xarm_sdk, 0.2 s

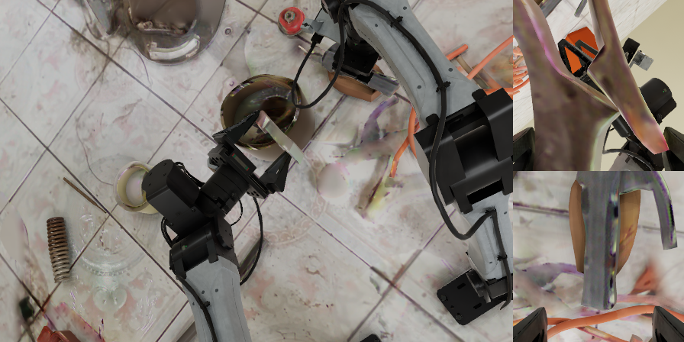R 423 -226 147, 8 4 -100, 42 -91 0, 66. L 379 -17 256, 32 -89 -32, 77 5 64, 81. Camera 118 -82 868, 34 17 -92, -53 -77 -34
right.set_servo_cartesian([423.4, -226.4, 146.6, -179.8, -5.0, 24.7])
right.set_gripper_position(572)
left.set_servo_cartesian([378.5, -17.5, 255.5, 116.3, 44.4, 38.8])
left.set_gripper_position(702)

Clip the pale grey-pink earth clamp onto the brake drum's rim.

right.set_servo_cartesian([423.4, -226.5, 146.6, -179.8, -5.0, 24.7])
right.set_gripper_position(570)
left.set_servo_cartesian([375.0, -19.8, 266.4, 111.2, 43.8, 33.3])
left.set_gripper_position(351)
